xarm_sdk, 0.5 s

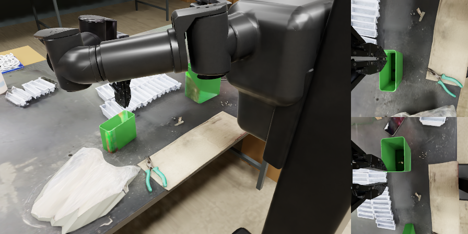R 454 -151 300, 8 10 -99, -5 99 9, 30. L 416 233 165, 1 0 -100, -26 97 0, 7. Camera -404 630 740, 64 -50 -58, -62 -79 0
right.set_servo_cartesian([454.2, -150.7, 300.5, 174.7, 5.1, -177.4])
right.set_gripper_position(248)
left.set_servo_cartesian([415.7, 233.2, 165.3, 180.0, 0.5, -165.0])
left.set_gripper_position(60)

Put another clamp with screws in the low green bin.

right.set_servo_cartesian([454.1, -150.5, 300.7, 174.8, 5.1, -177.4])
right.set_gripper_position(253)
left.set_servo_cartesian([412.4, 241.5, 136.7, 179.9, 0.3, -164.9])
left.set_gripper_position(0)
